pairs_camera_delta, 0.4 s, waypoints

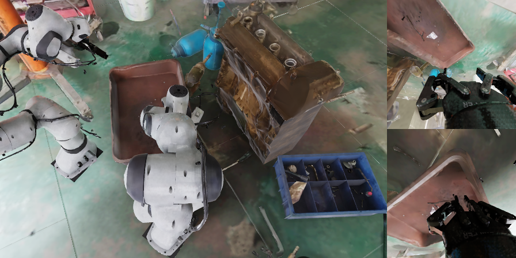R -99 15 1205, -13 46 88, -36 80 -47, 24. L -433 -348 1153, 28 11 95, -83 -47 30, 88. Camera 1198, 0 -51 -86

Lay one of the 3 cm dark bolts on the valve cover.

R: position x=-82 y=+18 z=+109 rotation rx=-0.8 ry=-6.5 rz=-16.5 grip=-1
